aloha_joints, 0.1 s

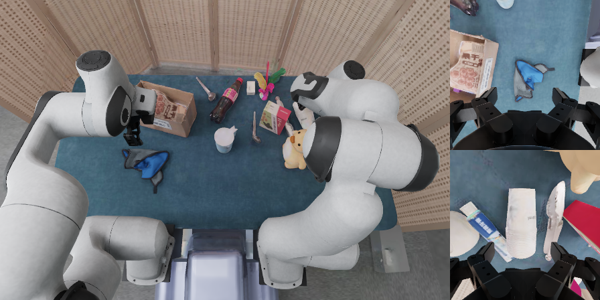R joints -8 13 -5 -134 18 156 90, 543 -379 126, 20 6 -98, -27 96 0, 85. L joints 0 -40 0 -153 -1 112 46, 329 244 311, -2 -1 -100, -100 0 2, 85. Camera -15 -27 1081, 35 0 -94, 3 -100 1
[-0.004, -0.693, -0.005, -2.676, -0.020, 1.959, 0.794, 1.00, -0.144, 0.229, -0.095, -2.342, 0.311, 2.731, 1.571, 1.00]

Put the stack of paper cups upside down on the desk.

[-0.004, -0.693, -0.005, -2.676, -0.020, 1.959, 0.794, 1.00, -0.141, 0.246, -0.093, -2.337, 0.325, 2.750, 1.582, 1.00]
